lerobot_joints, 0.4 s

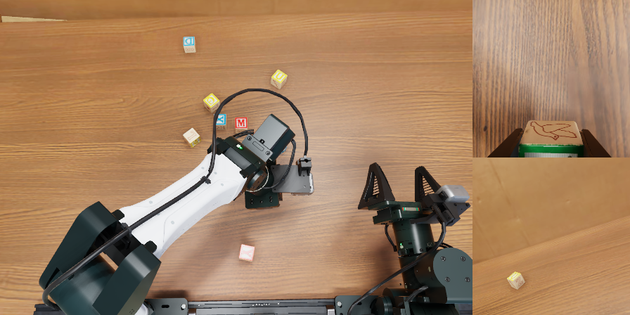R joints -1 2 2 -1 -3 20, 244 -244 196, 100 3 -1, 3 -94 -33, 97. L joints -42 102 67 -39 14 45, 247 -32 67, 3 -35 -93, -100 -1 -2, 29. Camera 68 36 788, 33 1 -94, -1 -100 -2
{"right_j1.pos": -0.8, "right_j2.pos": 2.2, "right_j3.pos": 1.7, "right_j4.pos": -0.5, "right_j5.pos": -3.3, "right_j6.pos": 20.1, "right_grip.pos": 99, "left_j1.pos": -42.3, "left_j2.pos": 102.5, "left_j3.pos": 66.9, "left_j4.pos": -39.3, "left_j5.pos": 13.7, "left_j6.pos": 45.4, "left_grip.pos": 29}

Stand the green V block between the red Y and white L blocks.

{"right_j1.pos": -0.8, "right_j2.pos": 2.2, "right_j3.pos": 1.7, "right_j4.pos": -0.5, "right_j5.pos": -3.3, "right_j6.pos": 20.1, "right_grip.pos": 99, "left_j1.pos": -42.7, "left_j2.pos": 105.7, "left_j3.pos": 66.8, "left_j4.pos": -37.9, "left_j5.pos": 13.5, "left_j6.pos": 45.0, "left_grip.pos": 14}
